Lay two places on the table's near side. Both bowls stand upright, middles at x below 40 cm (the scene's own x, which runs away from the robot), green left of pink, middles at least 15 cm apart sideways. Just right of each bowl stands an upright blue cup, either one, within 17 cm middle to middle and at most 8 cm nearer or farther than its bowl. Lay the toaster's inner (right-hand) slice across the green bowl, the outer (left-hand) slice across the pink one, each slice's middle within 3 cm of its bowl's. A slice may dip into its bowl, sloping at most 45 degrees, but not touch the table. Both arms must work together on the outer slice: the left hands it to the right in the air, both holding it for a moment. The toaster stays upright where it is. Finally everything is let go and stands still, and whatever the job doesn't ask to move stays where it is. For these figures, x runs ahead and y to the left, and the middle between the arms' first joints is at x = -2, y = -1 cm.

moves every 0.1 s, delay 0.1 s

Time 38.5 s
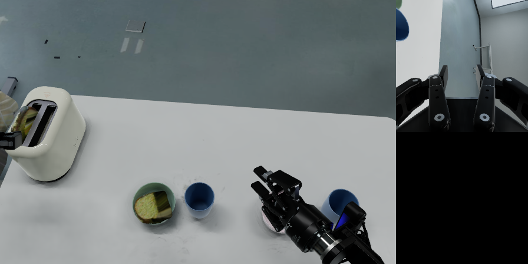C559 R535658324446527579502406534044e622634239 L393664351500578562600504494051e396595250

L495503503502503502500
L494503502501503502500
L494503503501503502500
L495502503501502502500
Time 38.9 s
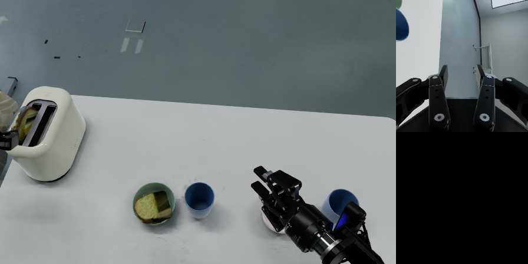C559 R535658324446527579502406534044e622634239 L391664353500577564599508490051e396596251

L497502501
L500502500
L501502500
hold
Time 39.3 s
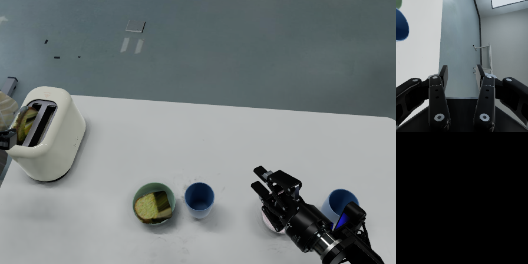C559 R535658324446527579502406534044e622634239 L390665353500576565599509489051e396597252

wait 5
L501509507
L502517514
L504514510500501500500
L503511508
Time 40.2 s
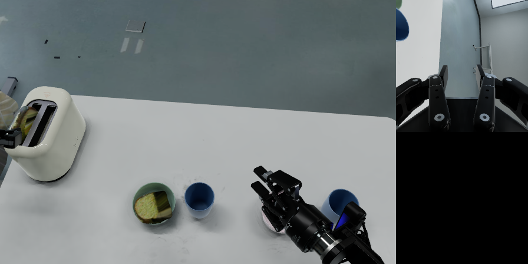C559 R535658324446527579502406534044e622634239 L390669356500576565599509489051e397599255

L501511509
L502513509
L501507505
L500505504
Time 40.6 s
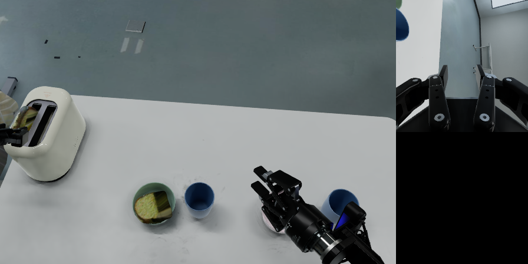C559 R535658324446527579502406534044e622634239 L391673360500576565599509488051e399602259

L500505505
L502507505
L501506505
L501506505
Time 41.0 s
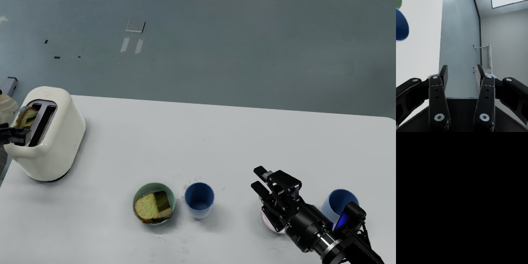C559 R535658324446527579502406534044e622634239 L391675362500576565599509489051e400604261

L501506505
L501504503
L500502501500500500460
L500500500500500500460
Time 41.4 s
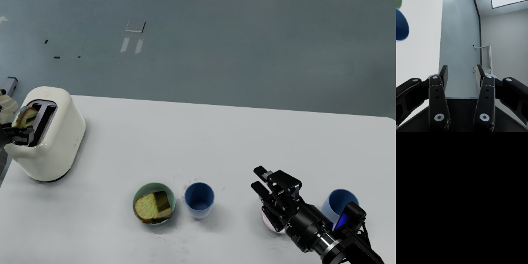C559 R535658324446527579502406534044e622634239 L391677363500576565599509489046e401605263

L500500500500500500467
L500500500500500500486
L500500500500500500494
L501500500500500500495
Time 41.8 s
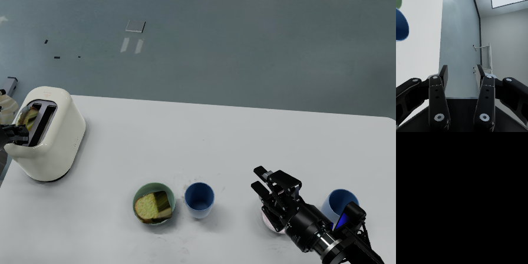C559 R535658324446527579502406534044e622634239 L391677363500576565599510489012e401605263

L501500500500500500495
hold
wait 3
L501484500
L502468499
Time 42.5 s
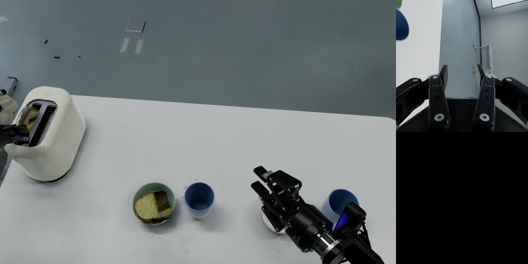C559 R535658324446527579502406534044e622634239 L391676363500576564599510489012e401604263

L506455502501500499490
L509451502501500498490
L521465500501499493490
L531481497501497489490
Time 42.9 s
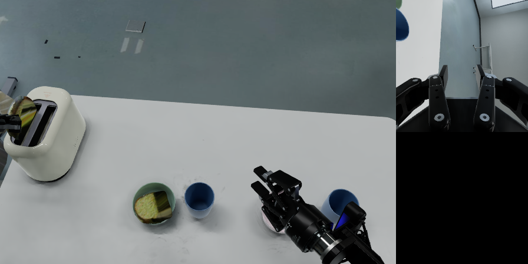C559 R535658324446527579502406534044e622634239 L395662362502577564599506489012e399599260

L532493495499497490490
L531497494499497490490
L532499493499496488490
L530501493499497489490
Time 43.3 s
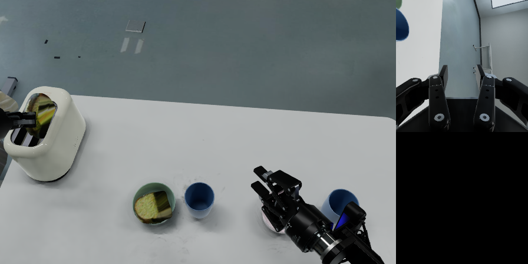C559 R535658324446527579502406534044e622634239 L409659360512577563599489495012e398597257

L530501494499497489490
L533501493498496488490
L531500493498496489490
L531500494499497490490
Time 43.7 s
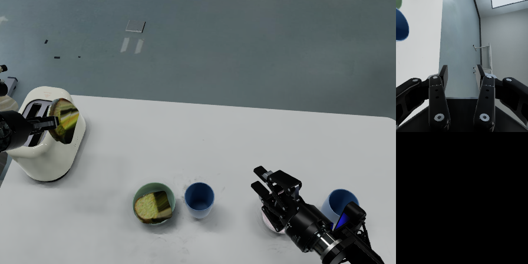C559 R535658324446527579502406534044e622634239 L422659357522576562596472501012e398598256

L532500494499496489490
L532501493499497489490
L531501493499497489490
L533501493498496488490
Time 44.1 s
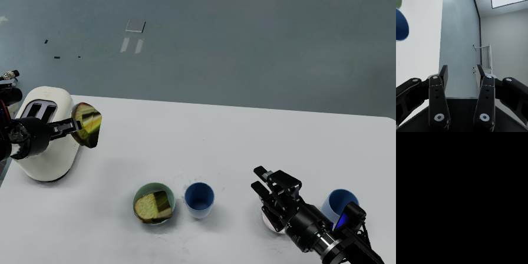C559 R535658324446527579502406534044e622634239 L436660354531572562590456506012e397598255

L532501494498497489490
L534501494499497489490
L535501493499496488490
L534502492498497488490
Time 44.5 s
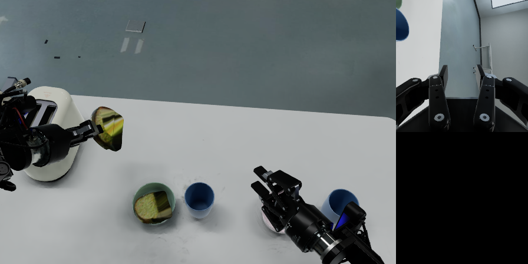C559 R535658324446527579502406534044e622634239 L449660351539568562580442512012e397600256

L534502493498497488490
L536502494498497488490
L535502493498497489490
L535501493499497488490
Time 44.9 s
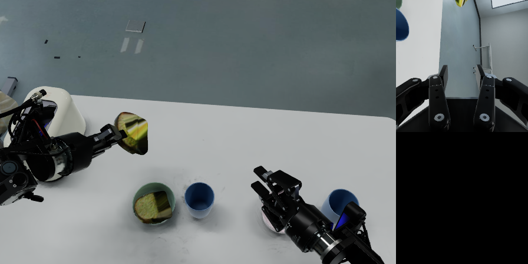C559 R535658324446527579502406534044e622634239 L461660349547563563570431518012e398602257

L536501492499497487490
L535502492498497488490
L535502493498497488490
L537500493499497487490
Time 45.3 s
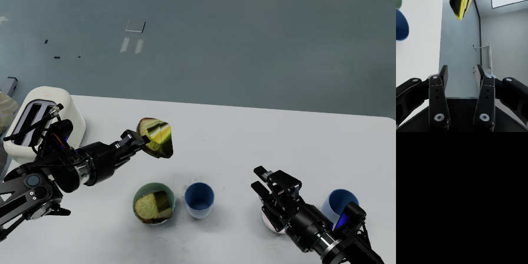C559 R535658324446527579502406534044e622634239 L477661346554555564554419523012e400608260

L535501492499497488490
L535501492498497488490
L536501493498497487490
L535500493498497488490
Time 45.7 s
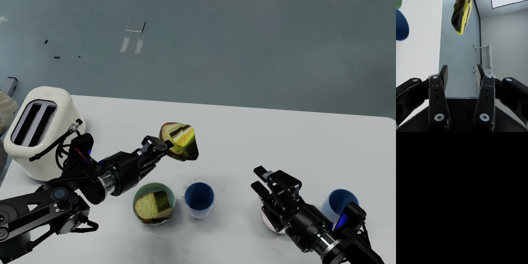C559 R535658324446527579502406534044e622634239 L490661343559546566538412528012e403615264

L535501492498497488490
L536500493499497487490
L533501493498497488490
L520501495499498493490
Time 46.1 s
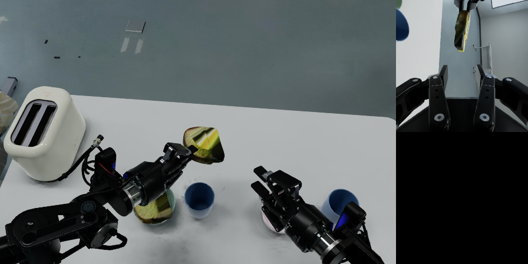C559 R535658324446527579502406534044e622634239 L504661340563537568521407531012e409624267

L516500497500499495490
L516500498500498494490
L517500497499498494490e511519499
L513501498499499496490
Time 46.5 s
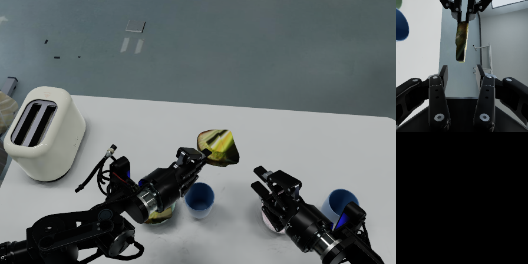C559 R535658324446527579502406534044e622634239 L511661338565532569512406533012e413630269

L510501499499499496490
L507500500500499497490
L507499500500499497490
L507499500500498497490
